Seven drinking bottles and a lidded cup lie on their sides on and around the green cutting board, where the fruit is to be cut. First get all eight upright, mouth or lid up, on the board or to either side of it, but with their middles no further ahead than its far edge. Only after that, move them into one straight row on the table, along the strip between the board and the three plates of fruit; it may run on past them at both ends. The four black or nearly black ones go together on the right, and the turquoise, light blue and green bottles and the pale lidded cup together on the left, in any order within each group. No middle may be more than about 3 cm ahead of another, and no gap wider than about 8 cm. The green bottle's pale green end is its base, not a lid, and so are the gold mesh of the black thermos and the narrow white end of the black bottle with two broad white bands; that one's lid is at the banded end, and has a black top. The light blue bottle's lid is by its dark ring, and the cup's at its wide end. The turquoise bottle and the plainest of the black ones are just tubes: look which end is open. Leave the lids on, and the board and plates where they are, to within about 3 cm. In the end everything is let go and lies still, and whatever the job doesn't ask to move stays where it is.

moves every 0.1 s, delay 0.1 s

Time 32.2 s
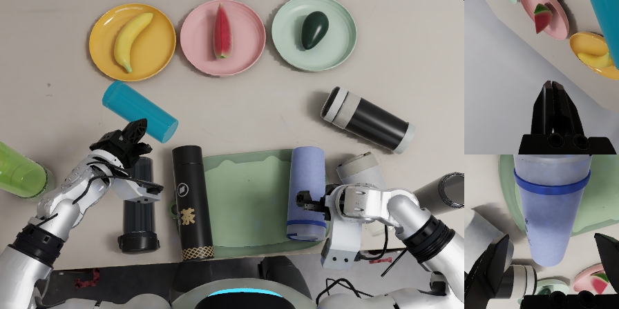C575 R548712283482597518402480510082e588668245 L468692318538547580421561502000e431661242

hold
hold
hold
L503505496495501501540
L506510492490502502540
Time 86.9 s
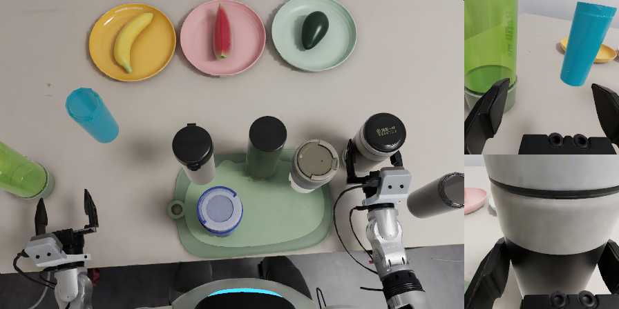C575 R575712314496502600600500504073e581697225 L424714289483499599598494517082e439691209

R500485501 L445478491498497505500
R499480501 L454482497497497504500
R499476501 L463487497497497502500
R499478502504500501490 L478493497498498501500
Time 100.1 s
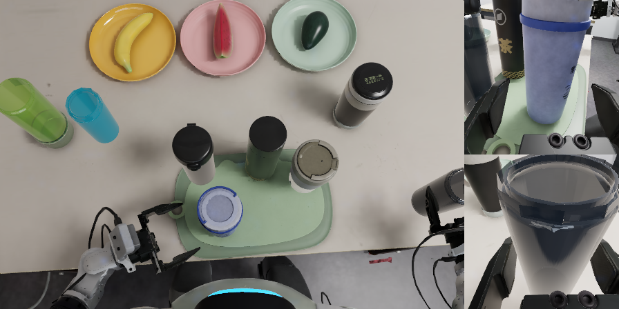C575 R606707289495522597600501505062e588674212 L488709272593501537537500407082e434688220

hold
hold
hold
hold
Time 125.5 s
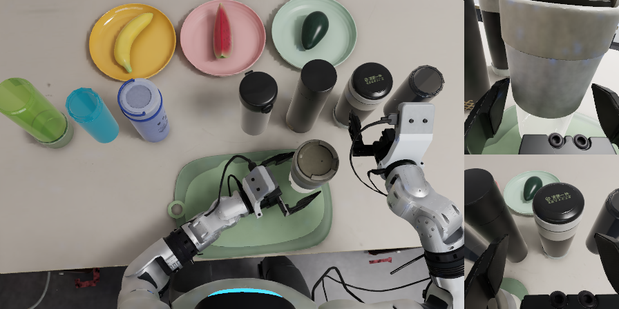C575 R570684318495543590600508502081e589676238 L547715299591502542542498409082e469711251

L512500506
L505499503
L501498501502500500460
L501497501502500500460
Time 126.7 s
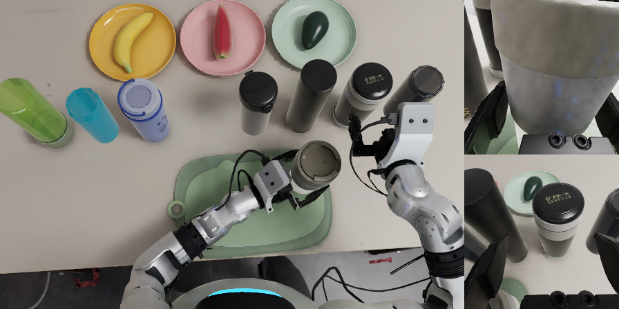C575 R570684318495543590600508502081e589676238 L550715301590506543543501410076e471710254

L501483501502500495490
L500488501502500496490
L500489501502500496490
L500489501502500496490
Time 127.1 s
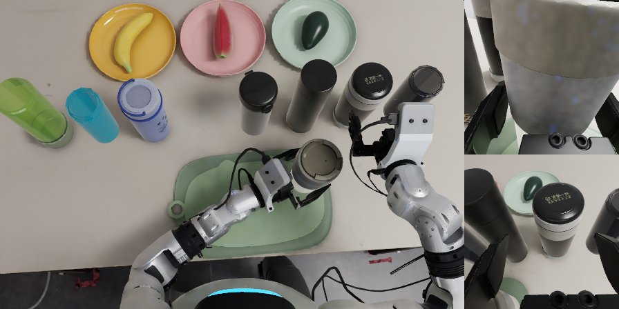C575 R570684318495543590600508502081e589676238 L550713301590505542542500409076e471709254

L501489501502500496490
L501490501501500497490
L501493500
L501495500
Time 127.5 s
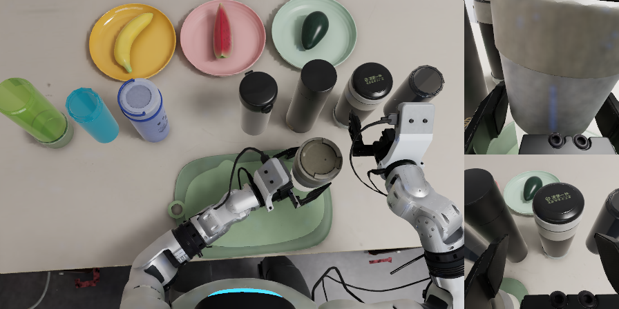C575 R570684318495543590600508502081e589676238 L550710301590502543543500410076e471709255

hold
hold
hold
hold
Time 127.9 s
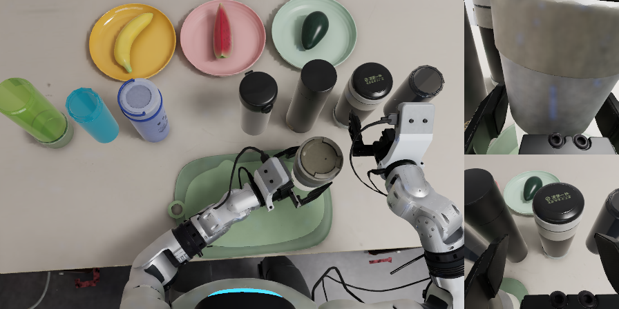C575 R570684318495543590600508502081e589676238 L550710301590502543543500410076e470709254

L490501503500496500490
L480500507500492500490
L460500512501483499490
L446500517501477499490
L434497519502472499490
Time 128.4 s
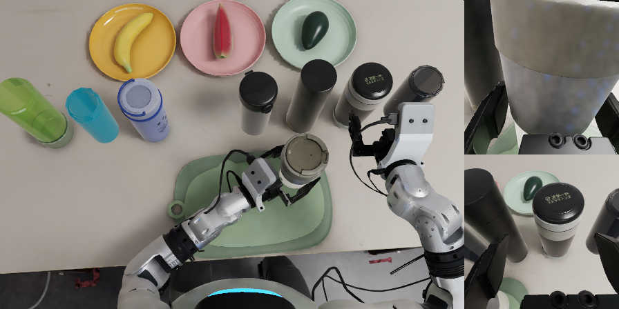C575 R570684318495543590600508502081e589676238 L538711305582502557557498418076e465710250

L428494521503469499490
L426494525503467499490
L427494529504466499490
L433494539504465500490
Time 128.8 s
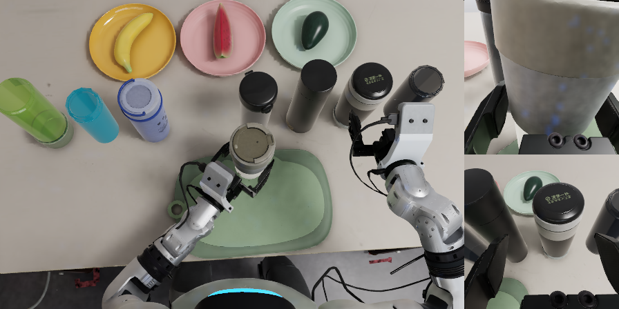C575 R570684318495543590600508502081e589676238 L513710313554500584584498446076e459711242

L437497547502464501490
L450503551499465502490
L459509549497468503490
L474517536496477505490
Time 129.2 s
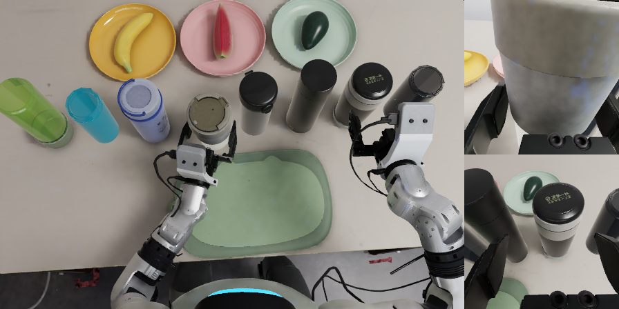C575 R570684318495543590600508502081e589676238 L497708330516498599599496484076e463712245

L481521523497483505490
L489522511498491505490
L494520505500496504490
L497511502501499504490
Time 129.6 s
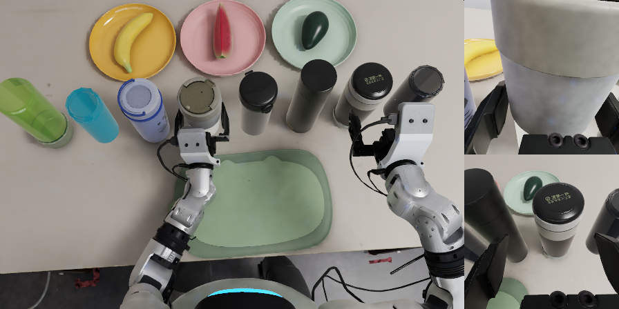C575 R570684318495543590600508502081e589676238 L492716336500503600600497500076e469712250

L500504501501500504490
L501499500501501503490
L501499500501501503490
L501499500501501503490
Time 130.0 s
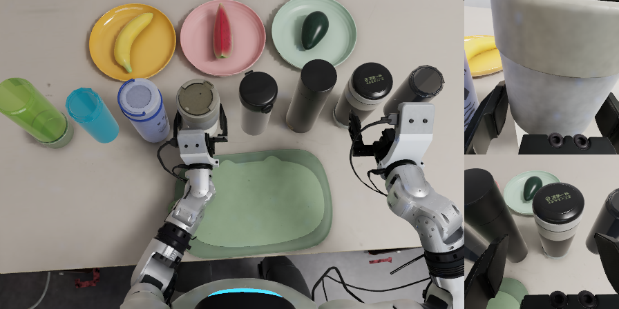C575 R570684318495543590600508502081e589676238 L491717336500503600600498500076e470712250

L500499500501501503514
L501500500501501503508
L502500500501501502507
L500508499498500502500
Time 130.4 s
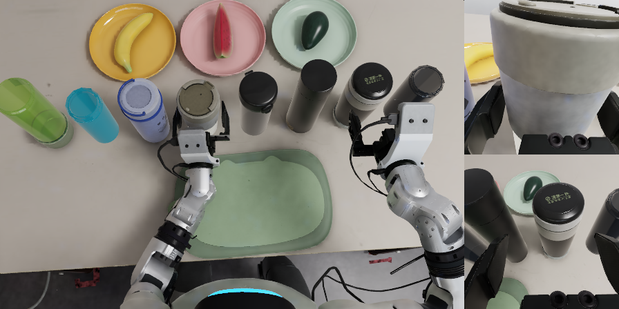C575 R570684318495543590600508502081e589676238 L492715336501499600600498499082e470711250

L499509499497500501500
L499507499
L499505499
L499503490
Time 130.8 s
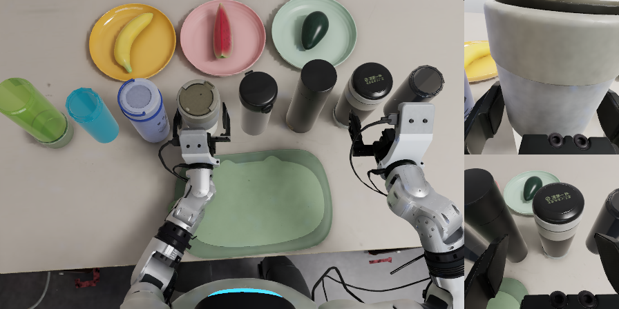C575 R570684318495543590600508502081e589676238 L492716336501501600600500499082e469712249

L499501481
L500497466
L501493456
L500489457
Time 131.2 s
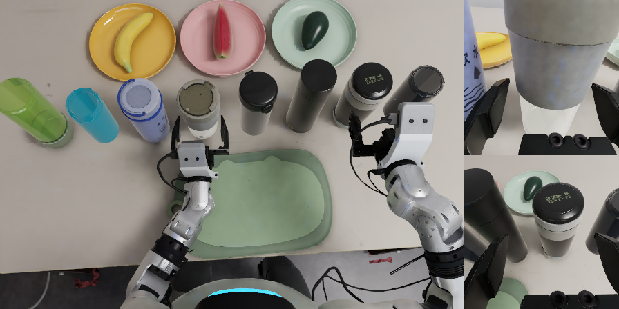C575 R570684318495543590600508502081e589676238 L491719327501504600600500499082e467713243

L499486464503501500500
L494482469
L489483469
L490483475
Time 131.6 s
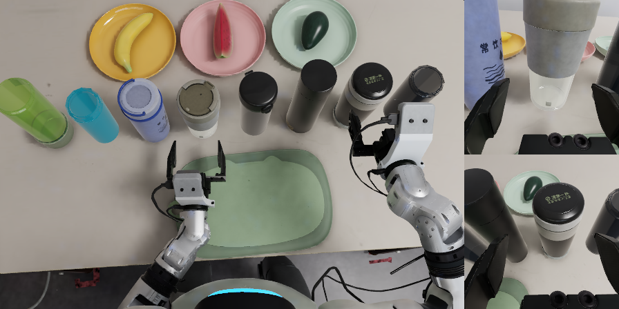C575 R570684318495543590600508502081e589676238 L488715313501502600600501499082e461714231

L493486481
L496491490
L497496495
L498499498
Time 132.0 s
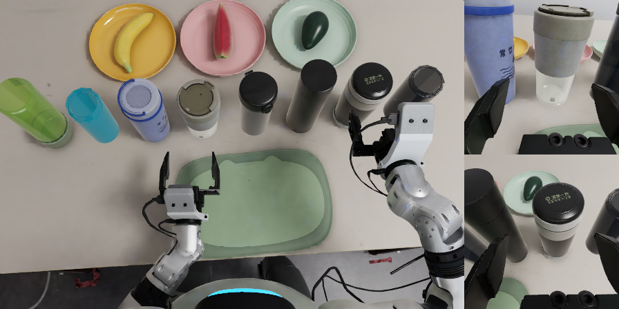C575 R570684318495543590600508502081e589676238 L487711309502501600600500498082e458713226

L498501499
L498501499
hold
hold
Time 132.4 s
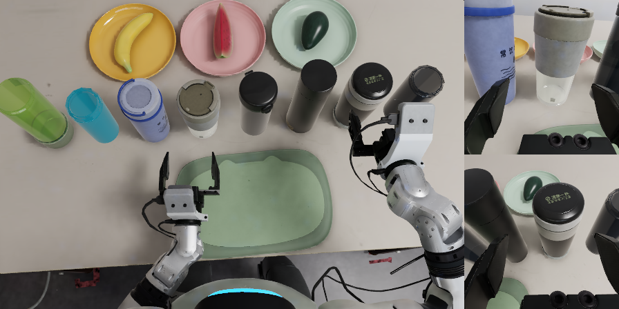C575 R570684318495543590600508502081e589676238 L487712308502501600600500498082e458713226

hold
hold
hold
hold
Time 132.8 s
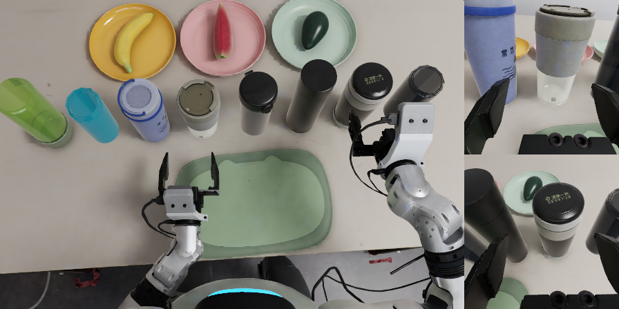C575 R570684318495543590600508502081e589676238 L486712308501501600600500499082e458713226

hold
hold
hold
hold
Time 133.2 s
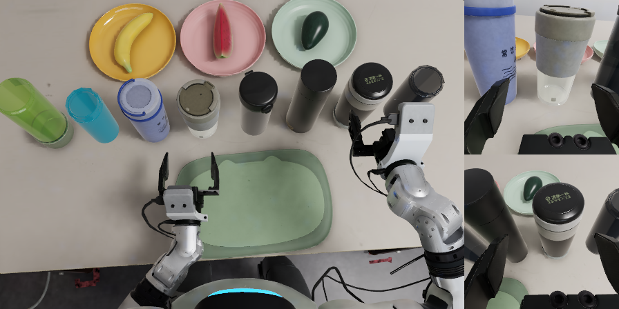C575 R570684318495543590600508502081e589676238 L486711308501501600600500499082e458713226

hold
hold
hold
hold
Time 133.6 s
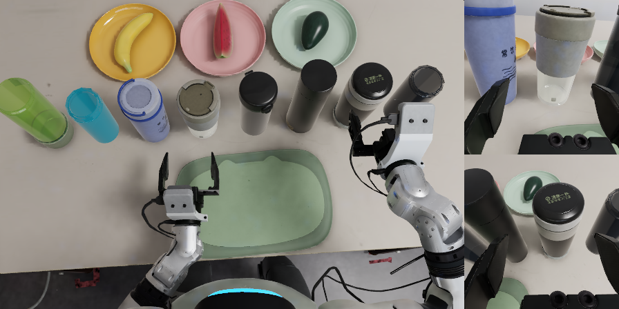C575 R570684318495543590600508502081e589676238 L486711308501501600600500499082e458713226

done
